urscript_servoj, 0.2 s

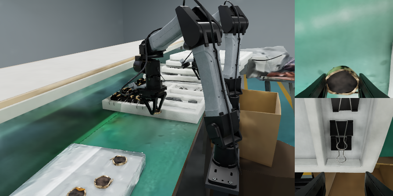R joints -44 93 71 -72 6 -44, 178 -424 118, -13 -3 -99, 1 -100 2, 49. L joints -35 111 84 -68 0 -22, 282 35 76, -7 5 -100, -21 -98 -3, 41. Camera 1 836 411, 34 -88 -32, -93 -36 -1
servoj([-0.7698, 1.6157, 1.2313, -1.2610, 0.1023, -0.7679]) # right
rq_move(127) # right
servoj([-0.6041, 1.9434, 1.4711, -1.1790, 0.0011, -0.3885]) # left
rq_move(149) # left

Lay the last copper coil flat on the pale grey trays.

rq_move(128) # right
servoj([-0.6058, 1.8976, 1.5107, -1.1964, -0.0001, -0.3903]) # left
rq_move(162) # left
